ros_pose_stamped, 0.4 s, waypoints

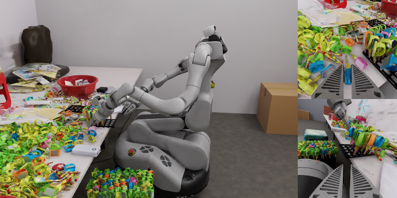R 274 36 29, 30 86 -41, 95 -21 24, 18. L 367 360 71, 67 -23 -71, -32 -95 0, 21. Base. Camera -431 1803 829, 27 -90 -34, -96 -28 0
right_pose: {position: {x: 0.2742, y: 0.0359, z: 0.0293}, orientation: {x: -0.613, y: -0.572, z: -0.481, w: 0.256}}
right_gripper: {position: 0.0182}
left_pose: {position: {x: 0.3666, y: 0.3605, z: 0.0711}, orientation: {x: 0.912, y: -0.151, z: 0.377, w: 0.062}}
left_gripper: {position: 0.0207}
base: {forward: 0.0000, left: 0.0000, turn_left: 0.000}

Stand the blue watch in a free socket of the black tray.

right_pose: {position: {x: 0.2584, y: 0.0227, z: 0.0121}, orientation: {x: -0.694, y: -0.467, z: -0.454, w: 0.307}}
right_gripper: {position: 0.0198}
left_pose: {position: {x: 0.3663, y: 0.3584, z: 0.0710}, orientation: {x: 0.911, y: -0.152, z: 0.377, w: 0.064}}
